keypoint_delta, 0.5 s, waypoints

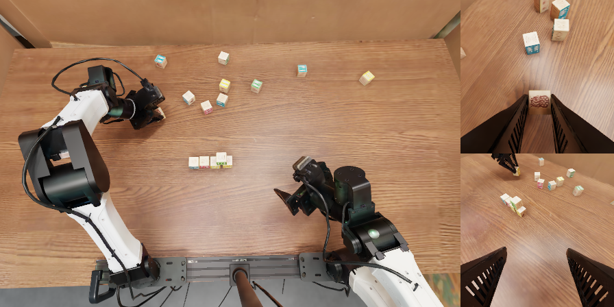R 160 667 157, -52 64 56, 73 0 68, 93. L -231 741 390, 51 80 32, 52 0 -85, 29. Camera 790, 0 95 32, 100 0 0

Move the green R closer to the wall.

R501499501496500496503500502 L498514502495500509505500491
